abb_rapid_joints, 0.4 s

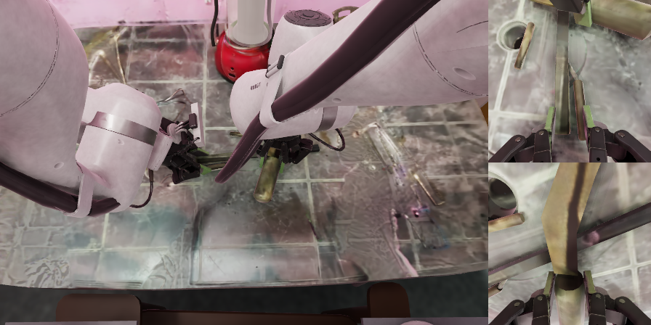R joints 33 19 -3 -135 19 144 34, 389 -75 29, -22 7 -97, -30 -95 0, 39. L joints -43 19 16 -144 -100 147 150, 398 79 19, 10 -58 -81, -99 -16 0, 36. Camera 73 1 715, 42 -2 -91, -1 -100 1
T_ROB_R: MoveAbsJ [33.2,19.4,-2.6,-134.9,18.7,143.9,33.8], vmax, fine, tool0;
T_ROB_R: g_MoveTo 38.6;
T_ROB_L: MoveAbsJ [-42.6,19.1,16.4,-143.8,-100.2,146.5,149.5], vmax, fine, tool0;
T_ROB_L: g_MoveTo 36.0;

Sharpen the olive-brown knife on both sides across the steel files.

T_ROB_R: MoveAbsJ [32.5,18.5,1.6,-137.0,24.6,140.7,31.8], vmax, fine, tool0;
T_ROB_R: g_MoveTo 0.5;
T_ROB_L: g_MoveTo 0.4;
